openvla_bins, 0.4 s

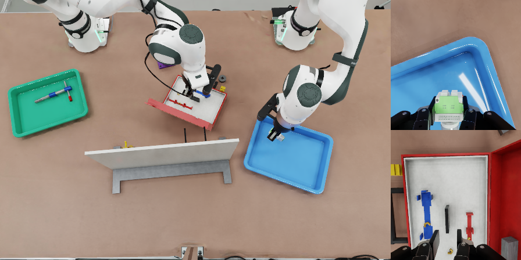R -13 -162 1049, 0 34 94, -41 86 -31, 30. L 331 14 1030, 3 32 95, 67 -71 22, 39. Camera 1043, -1 -33 -94

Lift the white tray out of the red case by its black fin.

128 128 127 128 128 128 85 128 131 139 128 128 126 0
